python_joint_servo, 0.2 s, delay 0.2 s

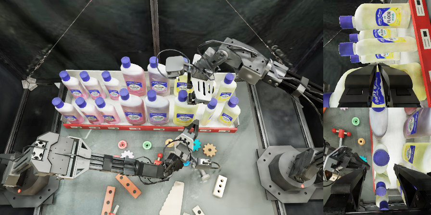R joints -35 1 -4 9 78 -31, 209 -105 251, 0 32 -95, 100 -5 -1, 53. L joints -3 41 -5 105 59 -35, 163 -138 131, 80 -58 -14, -10 11 -99, 0. Camera -140 -20 875, 44 1 -90, -1 -100 -2
right.servo_j([-0.603, 0.021, -0.077, 0.153, 1.355, -0.534])
right.gripper.move(0.053)
left.servo_j([-0.051, 0.708, -0.081, 1.837, 1.027, -0.604])
left.gripper.move(0.000)

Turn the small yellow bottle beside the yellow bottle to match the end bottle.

right.servo_j([-0.709, -0.069, 0.035, 0.242, 1.387, -0.885])
right.gripper.move(0.054)
left.servo_j([-0.049, 0.773, -0.219, 1.797, 1.007, -0.536])
